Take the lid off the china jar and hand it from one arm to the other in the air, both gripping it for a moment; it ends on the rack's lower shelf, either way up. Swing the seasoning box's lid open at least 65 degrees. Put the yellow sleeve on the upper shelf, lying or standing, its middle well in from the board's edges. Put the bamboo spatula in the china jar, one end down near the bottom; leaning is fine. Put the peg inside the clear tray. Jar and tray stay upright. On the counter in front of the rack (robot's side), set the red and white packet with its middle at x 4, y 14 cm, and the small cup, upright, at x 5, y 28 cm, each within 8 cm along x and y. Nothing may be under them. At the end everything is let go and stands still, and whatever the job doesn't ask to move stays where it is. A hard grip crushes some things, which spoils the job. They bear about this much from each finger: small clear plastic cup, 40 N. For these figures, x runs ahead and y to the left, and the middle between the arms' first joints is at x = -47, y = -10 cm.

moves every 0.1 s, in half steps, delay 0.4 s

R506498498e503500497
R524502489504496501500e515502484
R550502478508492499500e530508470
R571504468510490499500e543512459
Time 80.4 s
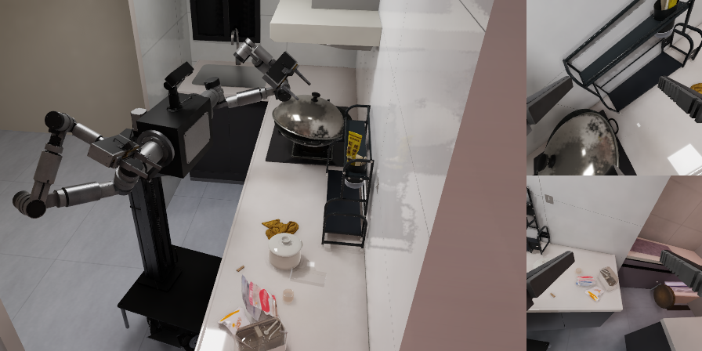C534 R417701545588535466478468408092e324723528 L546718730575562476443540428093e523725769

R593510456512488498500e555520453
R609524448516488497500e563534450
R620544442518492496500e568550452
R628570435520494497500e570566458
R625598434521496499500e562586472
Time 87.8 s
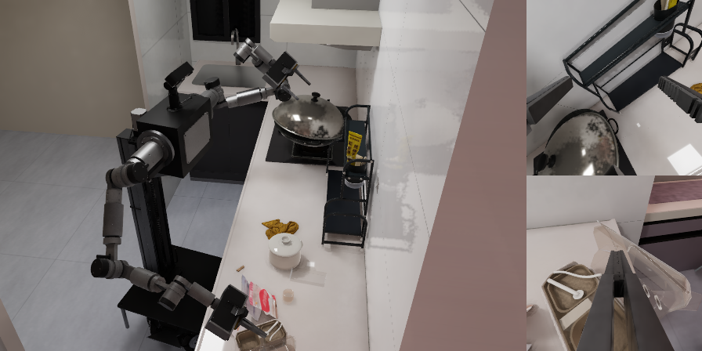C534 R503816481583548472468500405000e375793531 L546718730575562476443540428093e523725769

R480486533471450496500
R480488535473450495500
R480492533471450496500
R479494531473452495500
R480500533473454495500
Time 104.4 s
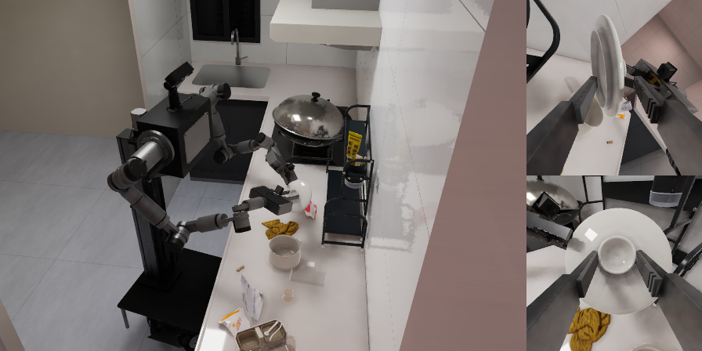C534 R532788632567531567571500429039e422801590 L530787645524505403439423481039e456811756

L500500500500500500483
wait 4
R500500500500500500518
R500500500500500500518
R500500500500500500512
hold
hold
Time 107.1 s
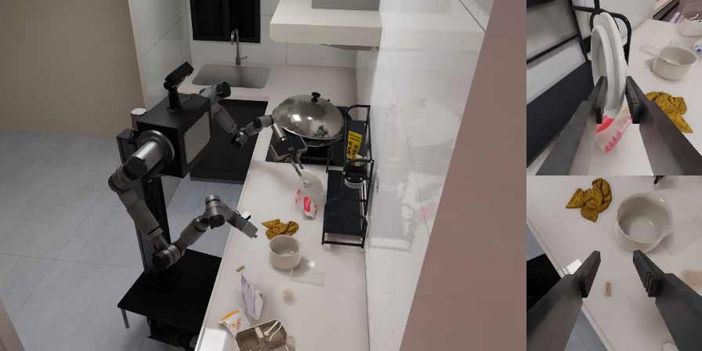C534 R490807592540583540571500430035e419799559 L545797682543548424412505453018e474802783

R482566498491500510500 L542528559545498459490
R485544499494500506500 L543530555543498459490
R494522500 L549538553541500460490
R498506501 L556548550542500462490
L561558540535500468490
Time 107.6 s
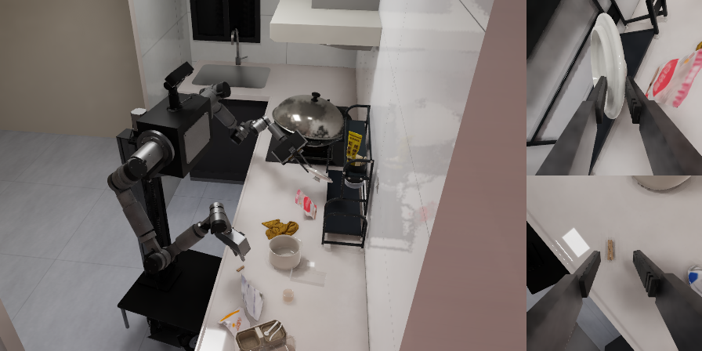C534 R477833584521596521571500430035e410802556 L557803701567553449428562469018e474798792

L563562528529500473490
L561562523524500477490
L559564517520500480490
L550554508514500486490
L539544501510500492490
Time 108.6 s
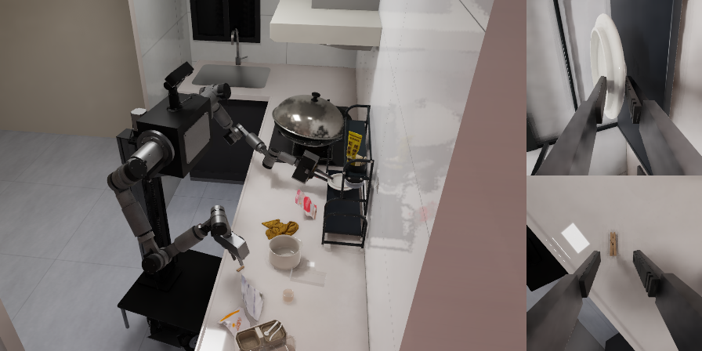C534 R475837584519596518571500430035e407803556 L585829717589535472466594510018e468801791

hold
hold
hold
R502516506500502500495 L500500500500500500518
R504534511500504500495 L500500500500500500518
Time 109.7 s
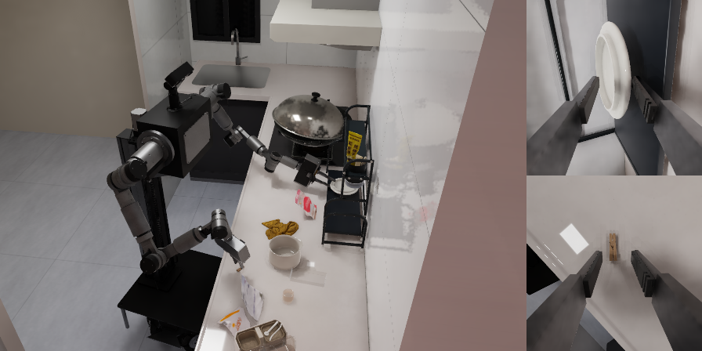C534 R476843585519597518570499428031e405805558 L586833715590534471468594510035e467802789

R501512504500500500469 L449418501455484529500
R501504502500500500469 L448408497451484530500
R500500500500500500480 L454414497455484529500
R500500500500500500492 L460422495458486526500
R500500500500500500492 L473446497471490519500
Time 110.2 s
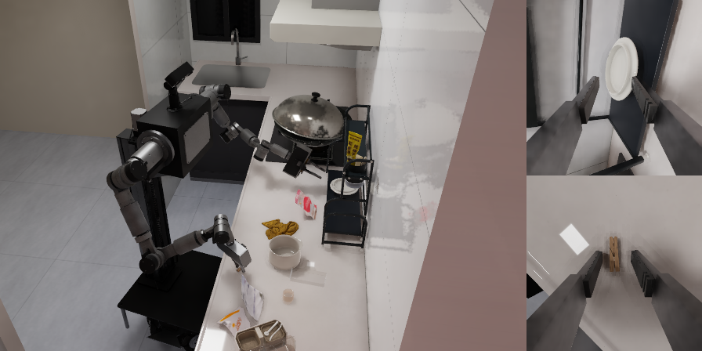C534 R477850587519597518569500428026e403806559 L572818717587539471456589487035e463801795

R500500500500500500492 L482464496481494511500
L491482499491498505500
L497496499
hold
hold
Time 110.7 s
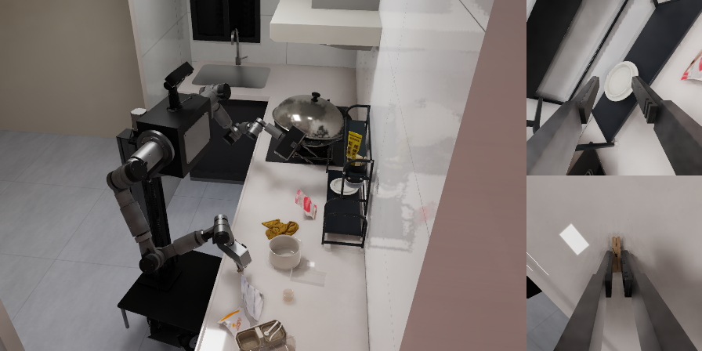C534 R478850587519597518569500428008e403806559 L562800717582546466443567454035e466801793

hold
R502476499500502500492
R504450499501506497492
R508420499501512497492
R508402499502514499492
R526396495503520497492
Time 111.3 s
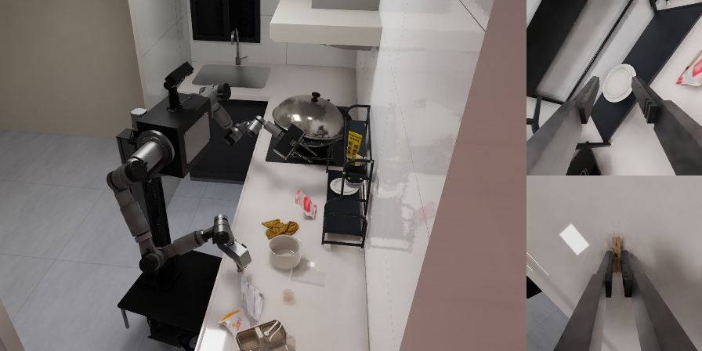C534 R477849587518597518569500428008e404806559 L561798716581547465441564450035e467801792

R538400493505526496492
R568420488506538494492
R594438484508548493492
R612464479508554493492
R620484479508556493492
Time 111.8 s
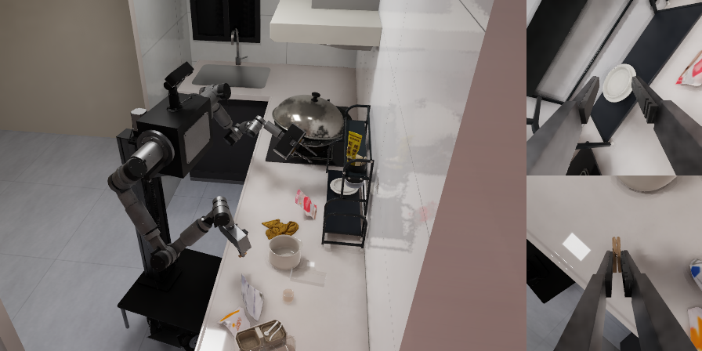C534 R481827586522596517558501418008e416801560 L561798716581547465441564450035e467801792

R624492477508556493492
R622498478509556495492
R622506478509554495492
R618512479508552493492
R598534484506542494492
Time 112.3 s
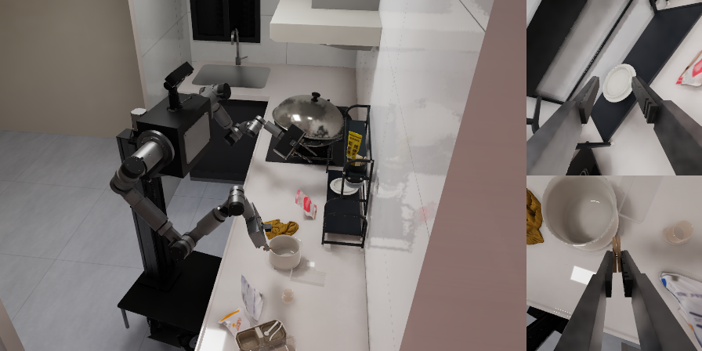C534 R508816581535593510513506401008e432792566 L561798716581547465441564450035e467801792

R580554486505532496492
R550576491502518499492
R528590496500506500492
R516582498
R512572498
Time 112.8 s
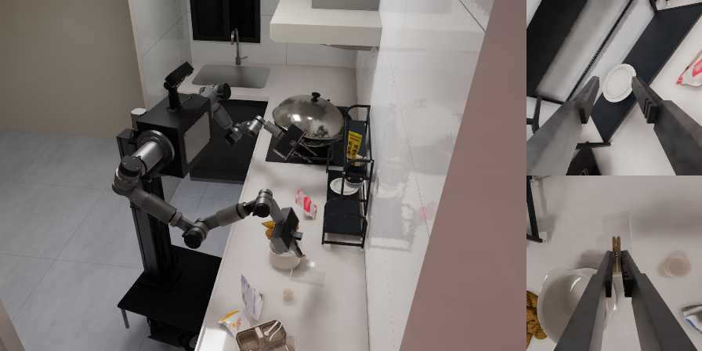C534 R537819575542591499470513406008e443783573 L561798716581547465441564450035e467801792

R506554498
R502538499e496506514
R501530502e496506514
R501526502
R500514500500500500514
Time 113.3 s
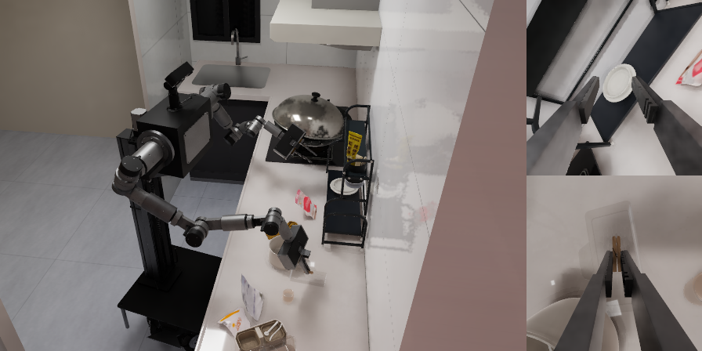C534 R545841574542591496462514409008e443783576 L561798716581547465441564450035e467801792

R500504500500500500510
R500500500500500500505
hold
hold
hold
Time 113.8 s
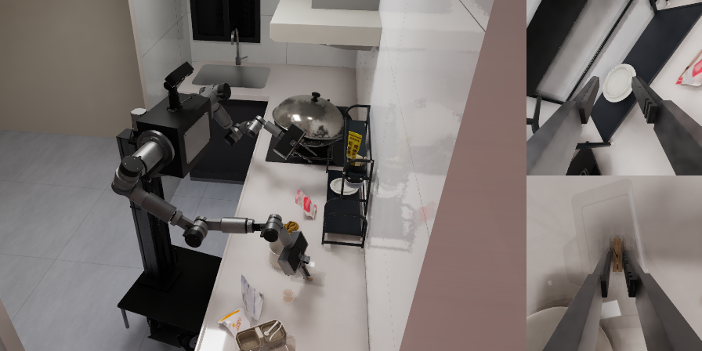C534 R545848574542591496462514409016e442785578 L561798716581547465441564450035e467801792

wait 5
R496480501
R492462501
R489450498500500500540
R487442498500500500540
R475428490499500498535
R463420479497498497522
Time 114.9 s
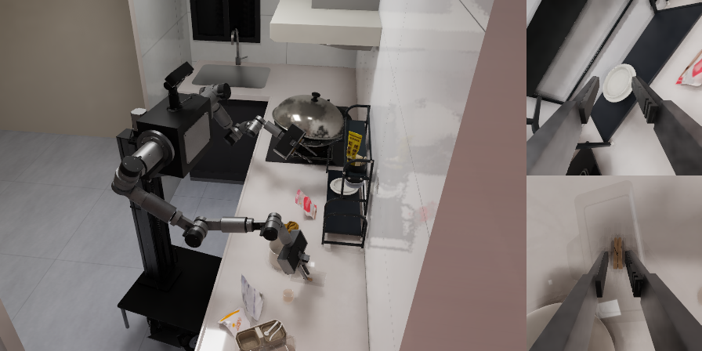C534 R545847574542591496462514409018e442785578 L561798716581547465441564450035e467801792

R445440454487492492509
R427464433481486488500
R422496424481486488500
R426514422480488486500
R441540442487494492500
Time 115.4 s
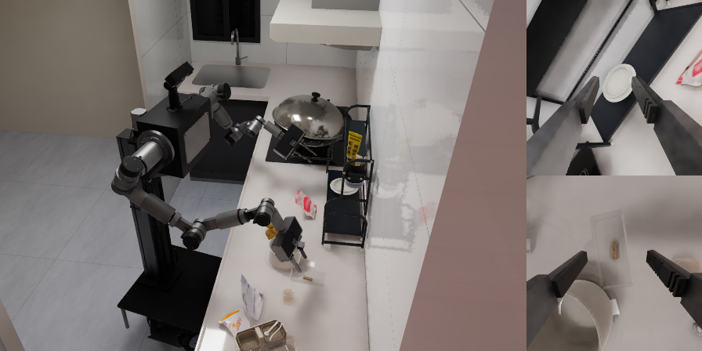C534 R538827571545589495464512407064e439787575 L561798716581547465441564450035e467801792

R461554463493498498500
R477548476
R487534488
R494516496
R499504498
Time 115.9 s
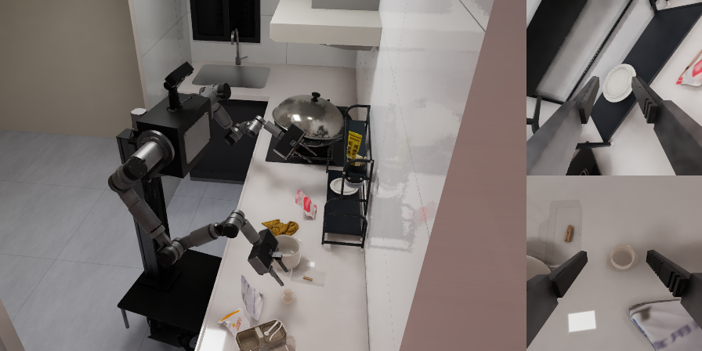C534 R520829554554583486475501403064e419801566 L561798716581547465441564450035e467801792

hold
hold
R510514499
R520530497
R522534496
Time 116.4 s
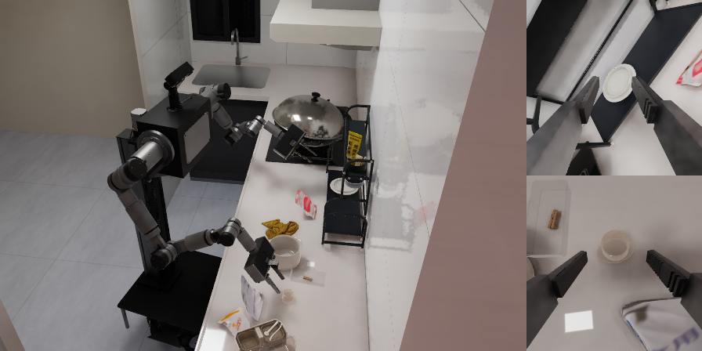C534 R518835551554583486475500403064e414803565 L561798716581547465441564450035e467801792

R522532496
R520528497
R518526496
R516522497
R514522497
R508512499500498500473
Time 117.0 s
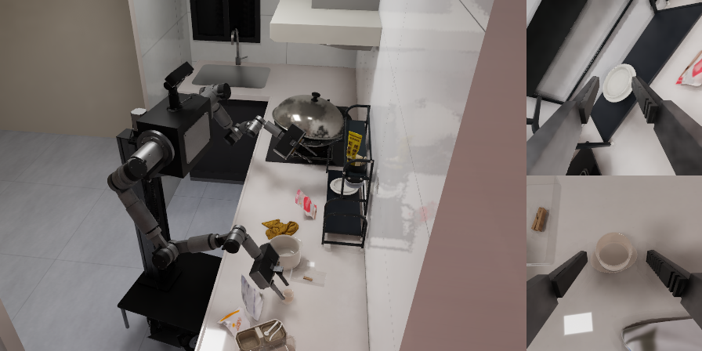C534 R523843550554583486475500403064e415803566 L561798716581547465441564450035e467801792

R502502499500500500473
R500500500502500499483
R500500500500500500493
R500500500500500500493
R500500500500500500493
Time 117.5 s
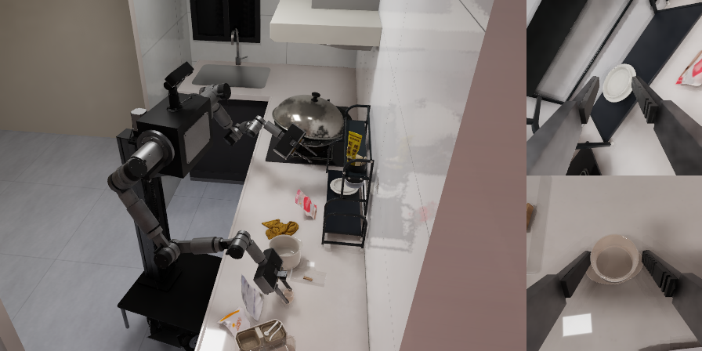C534 R526848549554583486475500403049e417802566 L561798716581547465441564450035e467801792

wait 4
R501474502
R499450503
R498430505499498498490
R498414507
R492416520500494500504
R482422534500492500500
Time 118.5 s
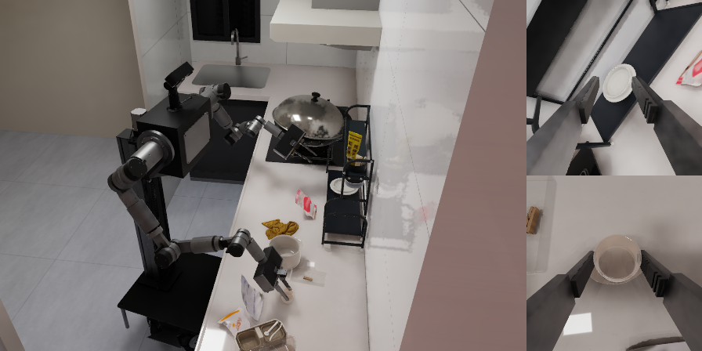C534 R526844550554583486476500403044e418802566 L561798716581547465441564450035e467801792

R470438558500486500500
R460456578500482500500
R452472598500478500500
R446486611500476500500
R443494614500476500500
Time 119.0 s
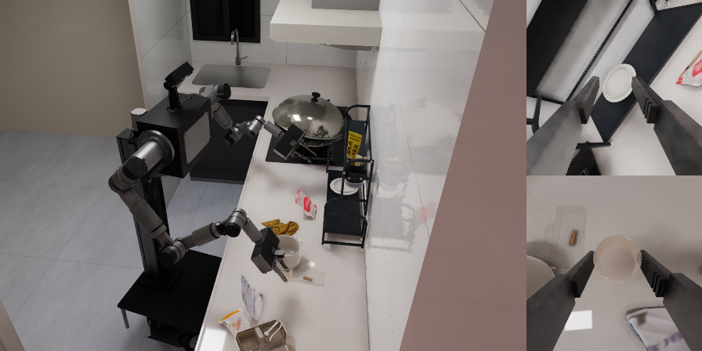C534 R523823555555583489481500402044e422799565 L561798716581547465441564450035e467801792

R443500614500474500500
R443506614500474500500
R441512614501476502500
R450524598501480502500
R458534585500482500500
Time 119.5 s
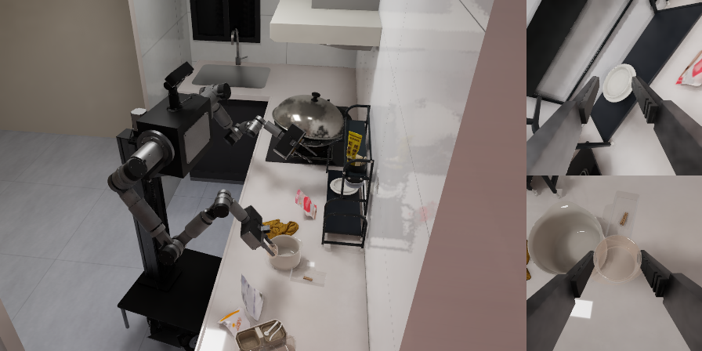C534 R509817583557582500502499400044e418803572 L561798716581547465441564450035e467801792

R466558565500486500500
R476572547502492499500
R485580524
R491586512
R496570506
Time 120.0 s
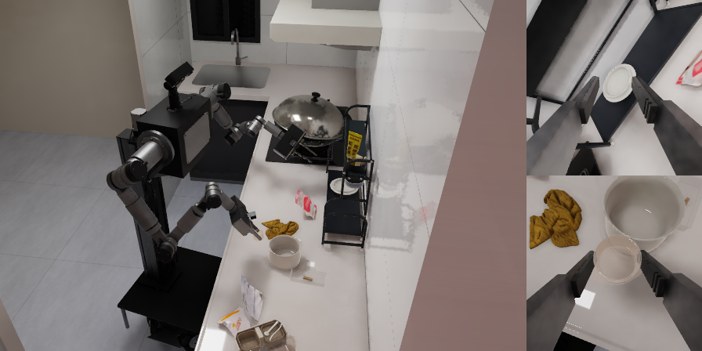C534 R497822608555583511521499402044e410808580 L561798716581547465441564450035e467801792

R495548504
R499534503
R500526500
R500514500498500501517
R498504501498500501517
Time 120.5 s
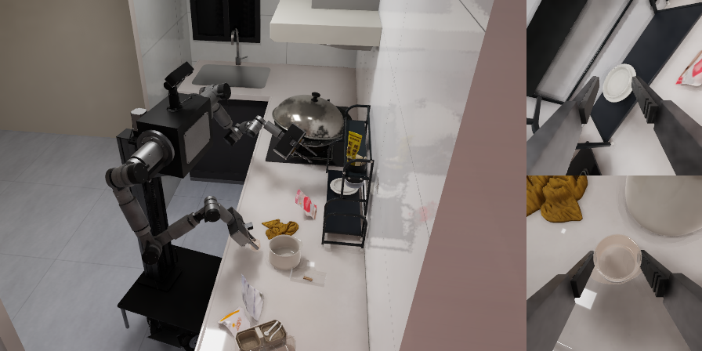C534 R493843615555582514524500403044e394812581 L561798716581547465441564450035e467801792

R500500500500500500509
hold
hold
hold
hold
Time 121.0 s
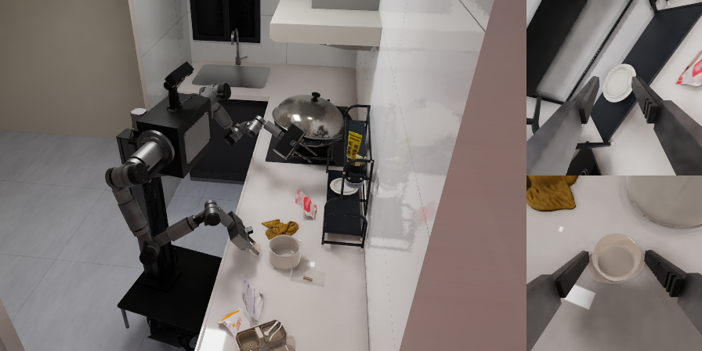C534 R493848615554583513524499403060e392813580 L561798716581547465441564450035e467801792

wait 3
R489478498 L483502483499500504531
R479454495 L466504463499502509531
R473434489 L447504440498506513521
R467420484501502497500 L433506426498506518508
R461408469502506493500 L429504419498506518500
R457398456501508491500 L427504415498508518500
R460396448500510489500 L426506418498508518500
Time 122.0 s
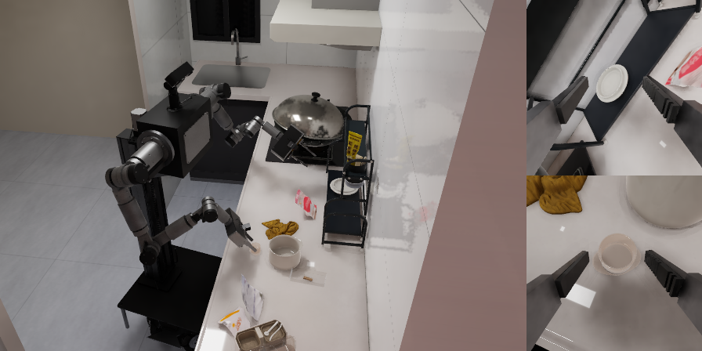C534 R490841615554583513524500403060e393812580 L556799711578551464438561451062e469802787

R464396441500510489500 L426506418498506518500
R478404425500512489500 L426506416499506520500
R490412412500514487500 L426504416499508520500
R507428400501516485500 L426504418498508518500
R518438390502516482500 L424504417496506518500
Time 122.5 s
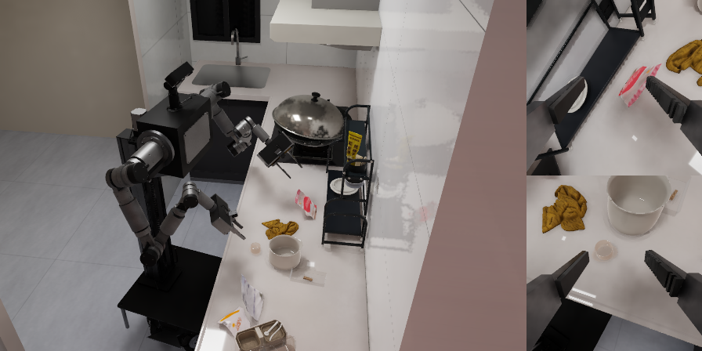C534 R479815604561579510518499402060e398811577 L536801690566563459425548454066e475805766

R523448386501516485500 L423504415497508520500
R527452384501516485500 L424506417499508520500
R524458400502514487500 L426506418498506518500
R520464414500514489500 L426510418498506518500
R515474440499510492500 L432520416499508520500
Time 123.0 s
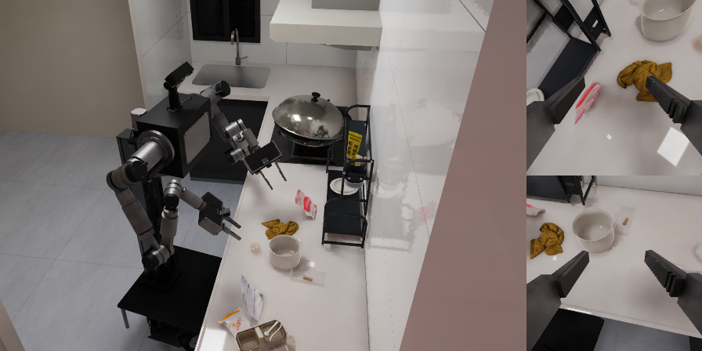C534 R479795578571570502504499400060e407806567 L516803667551573454415532458066e474803743

R509482459500506494500 L436532415499508520500
R503492480 L451546422497506516500
R502498495 L463556431498506513500
L479570442500504513500
Re495498491 L489578446498504511500
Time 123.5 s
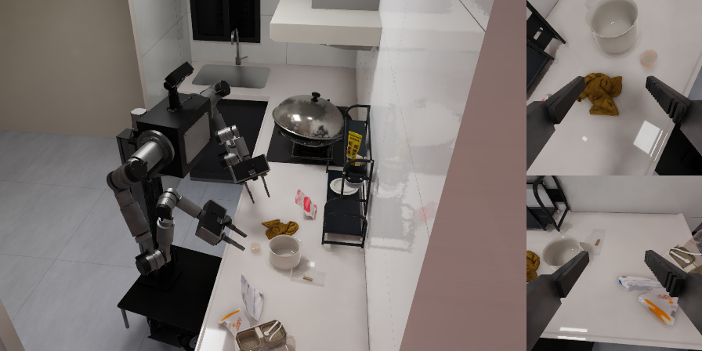C534 R485785556578562494492500400060e406803557 L497807645534580450408516463066e468800727

Re492498490 L496578453499504509500
L498574458501502508500
L499554468500502506500
L499536479
L499518492
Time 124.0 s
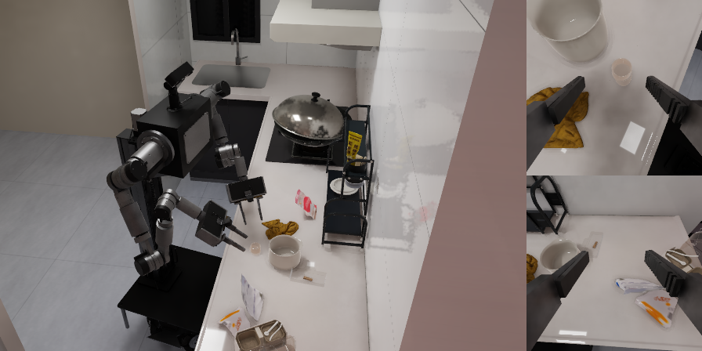C534 R485784554579561493492500400060e406803556 L491824628522582447405504468066e465801725

L499504498
hold
hold
L502516489
L505532477
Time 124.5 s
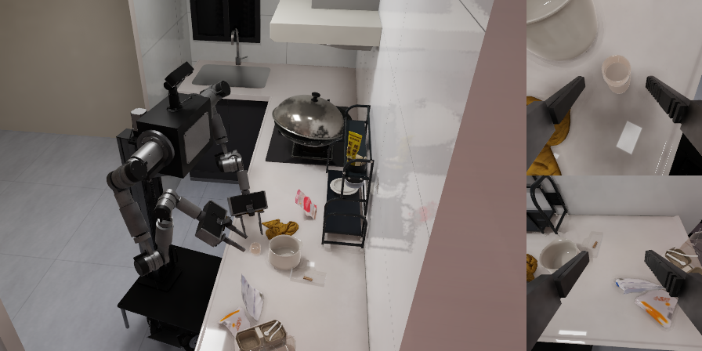C534 R485784554579561493492500400060e405803556 L491836622518583448405501469066e464801725

L504534475
L505534477
L505530479
L506528481
L505526483
L503522484
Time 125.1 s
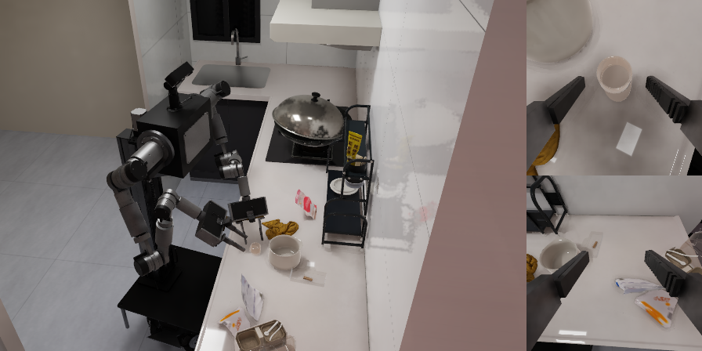C534 R485784554579561493492500400060e405803555 L491841619518583448405501469066e464800724

L502510493499500503471
L501502497499500503471
L502500499500500500481
L500500500500500500493
L500500500500500500493
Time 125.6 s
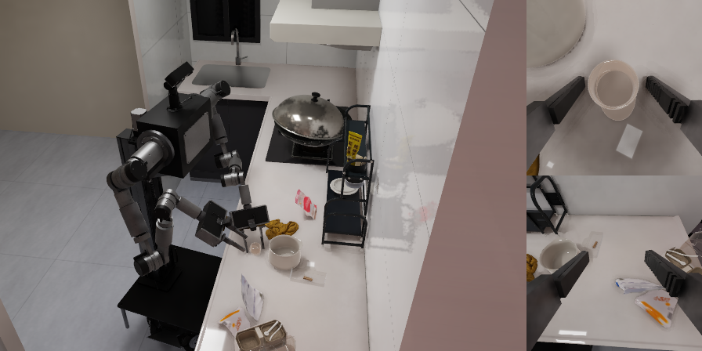C534 R485784554579561493492500400060e405803555 L492849614518583448405501469061e464799722

L500500500500500500493
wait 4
L501476502
L501452504
L505430507500498500490
L507416508
L510412511499496498504
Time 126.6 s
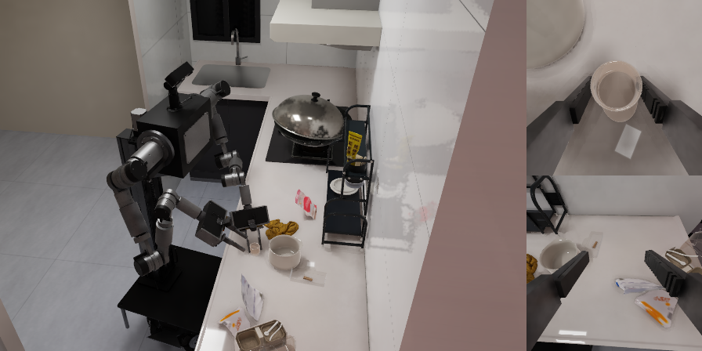C534 R485784554579561493492500400060e405803555 L492848613517583448405500469045e465799721

L512416517500494500500
L524426532500492500490
L536434547500490500490
L549450565500486500504
L559462583500482500500
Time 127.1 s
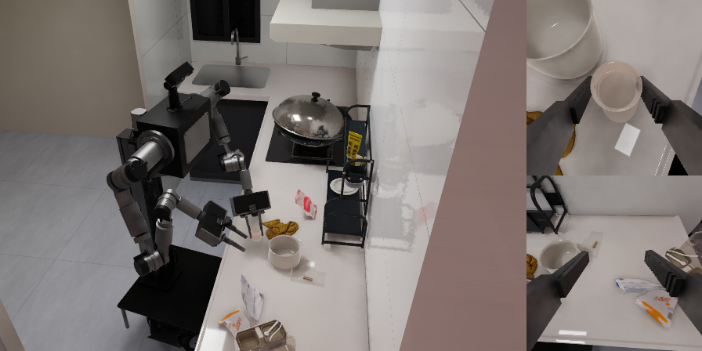C534 R485784554579561493492500400060e405803555 L494828616519583448406500466044e469796719

L568478595500478500490
L572488600500478500490
L575496603502478499504
L572500602502478499500
L573500604500478500490
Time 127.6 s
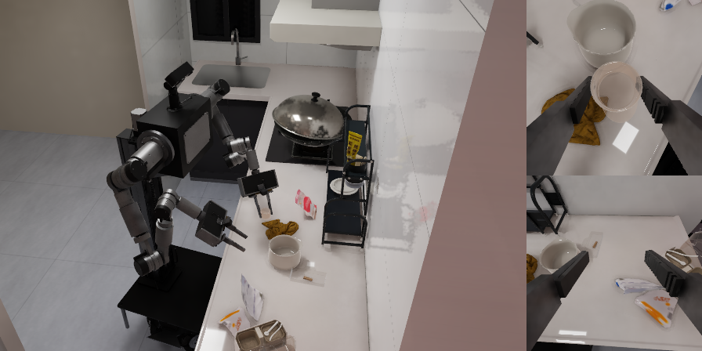C534 R485784554579561493492500400060e405803555 L506813632525583450411500454044e476795722

L573500604500478500490
L573500604500478500504
L573500604500478500500
L574502605500478500490
L574502605500480500490
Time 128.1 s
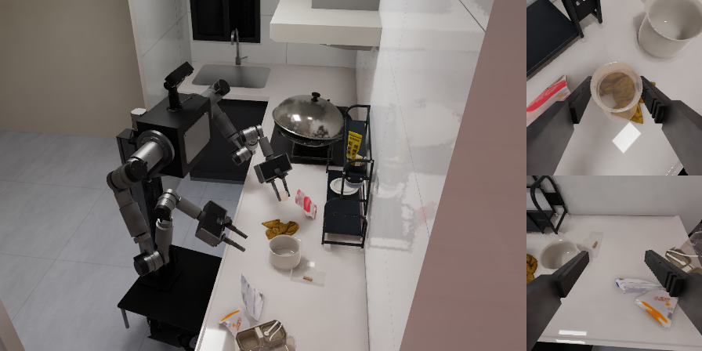C534 R485784554579561493492500400060e405803555 L526812660535583457423500437044e482798738

L573504604500480500504
L572508602500478500500
L568520595500480500490
L561530589502482499490
L546544571502486499504
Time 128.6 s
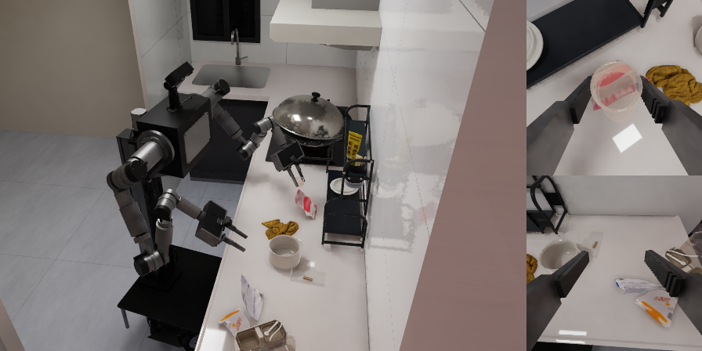C534 R485784554579561493492500400060e405803555 L546812688543583465437500423044e486799754

L540554558500490500500
L527572541501494502490
L516584526
L508586516500498500504
L505586513
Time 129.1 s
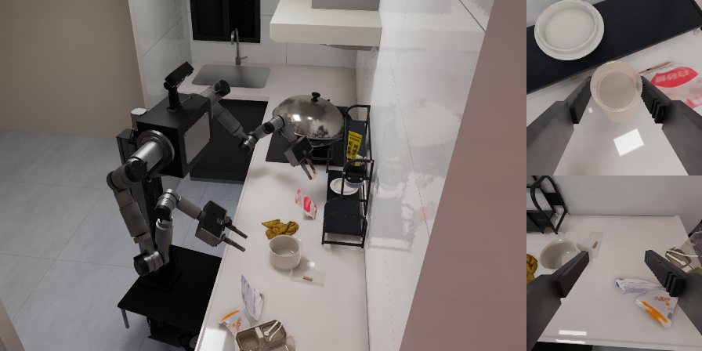C534 R485784554579561493492500400060e405803555 L562820710549583472450500413045e485800768

L503566508500500500490
L502546506
L501534504
L500524500
L500512500500500500516
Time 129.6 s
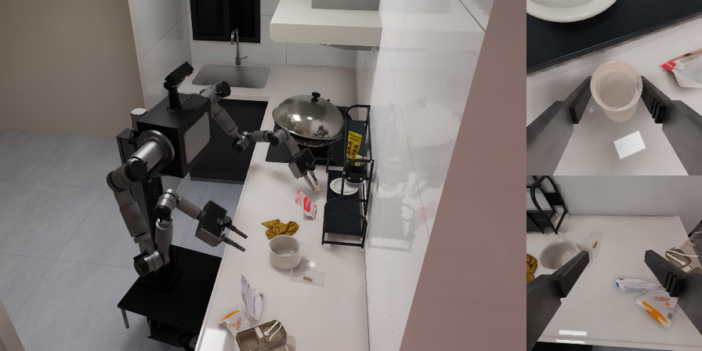C534 R485784554579561493492500400060e405803555 L565841716549583473452500412045e476804775

L500504500500500500516
L500500500500500500510
hold
hold
hold
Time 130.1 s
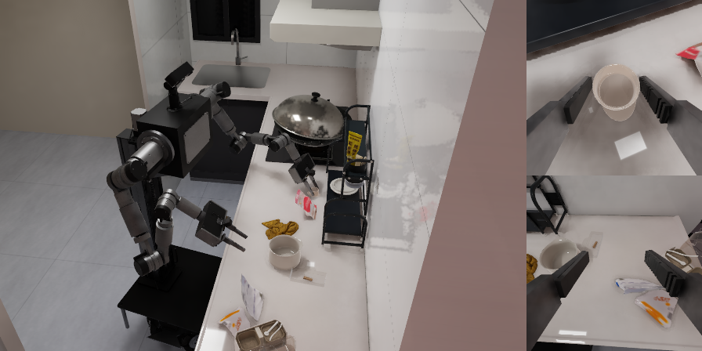C534 R485784554579561493492500400060e405803555 L566848717549583473452500412055e473805776

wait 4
L491480505
L482458509
L479436512499502498490
L479422512498502494490
L484396502493506486495
L490376489488510477500
L492366488486510473500
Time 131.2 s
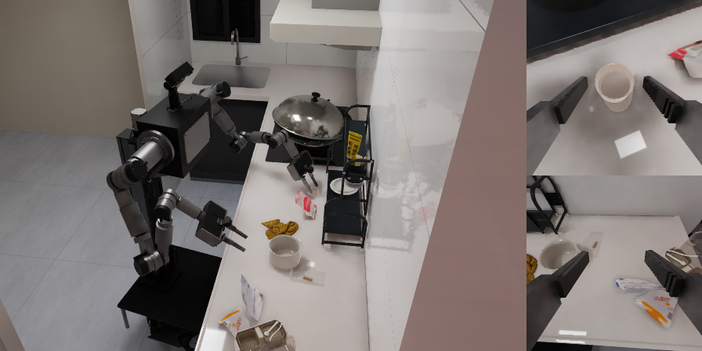C534 R485784554579561493492500400060e405803555 L563842718549583473452500413058e473804777

L492362488485510471500
L494362483487512471500
L494364479487512471500
L499364467485510471500
L501366455485512471500
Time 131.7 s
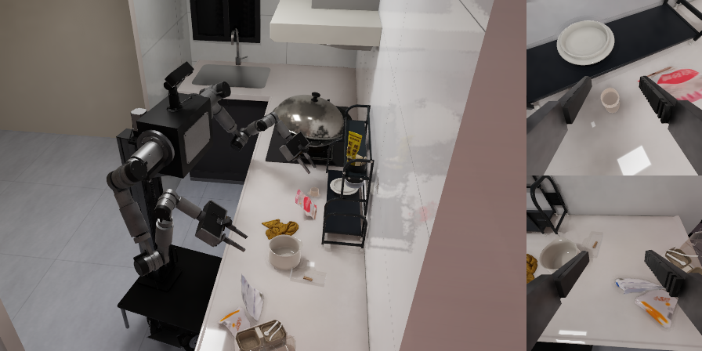C534 R485784554579561493492500400060e405803555 L560811717561570462446501416052e475802782

L506376439485512471500
L509382425485510471500
L514394408486510473500
L518402396487510475500
L520412389489510476500
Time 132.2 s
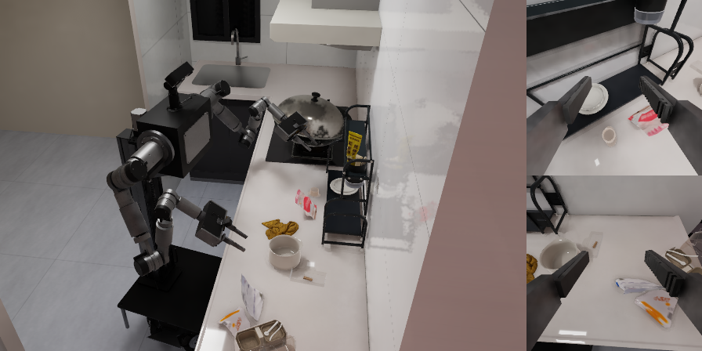C534 R485784554579561493492500400060e405803555 L559778710571548449439507421052e483798782

L520418384489510476500
L524430394489508481500
L527442403492506484500
L539470420496504489500
L549488434496502495500
